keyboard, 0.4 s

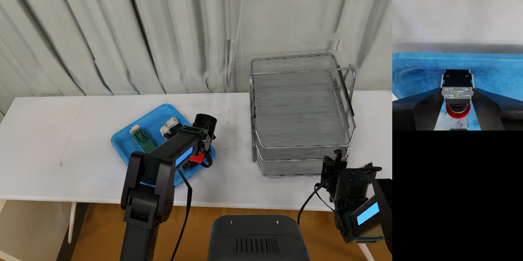R 255 817 474, 0 36 93, 2 -93 36, 7. L -143 890 563, -29 87 39, -80 1 -60, 33. Camera 916, -11 80 60, 99 14 0

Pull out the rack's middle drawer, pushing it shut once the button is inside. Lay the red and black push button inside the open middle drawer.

R> f1 s7 x7 L> d1 r14 w2 x33
